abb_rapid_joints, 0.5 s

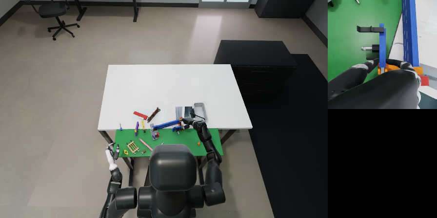R joints -45 -23 18 17 -37 7 53, 529 -133 61, -10 47 -88, 96 27 3, 11, tips 3 95 165, 2 129 183, -10 96 122, -27 101 119, -48 106 117. L joints 13 30 -2 -19 -10 -11 36, 360 341 168, 82 -53 21, 42 82 40, 15, tips -4 106 162, -3 143 171, 7 110 114, 24 113 115, 42 111 114. Camera -88 40 1249, 56 -3 -83, -4 -100 1
T_ROB_R: MoveAbsJ [-45.5,-22.8,18.3,17.2,-36.7,6.8,52.8], vmax, fine, tool0;
T_ROB_R: g_MoveTo 11.5;
T_ROB_R: Set_thumb [2.5,95.2,164.8];
T_ROB_R: Set_index [1.5,128.6,183.3];
T_ROB_R: Set_middle [-10.4,95.9,121.6];
T_ROB_R: Set_ring [-27.3,101.2,119.3];
T_ROB_R: Set_little [-47.8,105.9,117.5];
T_ROB_L: MoveAbsJ [12.6,29.6,-2.1,-19.2,-10.0,-11.3,35.9], vmax, fine, tool0;
T_ROB_L: g_MoveTo 14.9;
T_ROB_L: Set_thumb [-4.3,105.8,162.5];
T_ROB_L: Set_index [-2.9,142.8,170.6];
T_ROB_L: Set_middle [6.6,109.7,114.2];
T_ROB_L: Set_ring [24.3,112.5,115.4];
T_ROB_L: Set_little [42.3,110.6,113.6];

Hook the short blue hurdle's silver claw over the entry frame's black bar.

T_ROB_R: MoveAbsJ [-46.8,-22.4,24.0,12.2,-45.1,12.2,55.6], vmax, fine, tool0;
T_ROB_R: g_MoveTo 0.0;
T_ROB_R: Set_index [1.5,128.5,183.2];
T_ROB_L: g_MoveTo 20.0;
T_ROB_L: Set_thumb [-4.3,105.9,162.4];
T_ROB_L: Set_index [-2.9,142.7,170.6];
